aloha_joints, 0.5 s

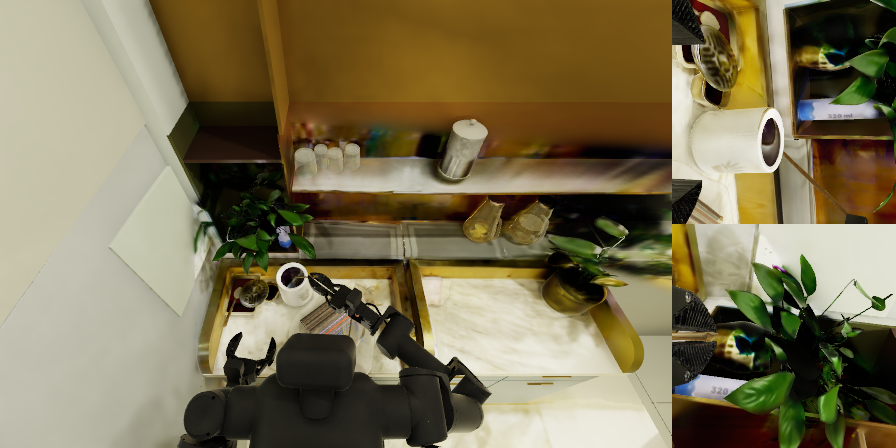R joints -10 -41 37 -132 -30 10 1, 427 44 317, 61 79 6, 78 -61 11, 7. L joints 71 13 8 -148 9 -4 0, 273 232 196, 96 -14 -24, -15 -99 -3, 105. Camera -99 -36 1255, 63 -1 -77, -1 -100 0
[1.246, 0.228, 0.138, -2.591, 0.156, -0.065, -0.005, 1.00, -0.169, -0.723, 0.642, -2.299, -0.527, 0.182, 0.013, 0.07]

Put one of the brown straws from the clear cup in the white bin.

[1.246, 0.228, 0.138, -2.591, 0.156, -0.065, -0.005, 1.00, -0.343, -0.573, 0.722, -2.202, -0.538, 0.436, -0.008, 0.00]
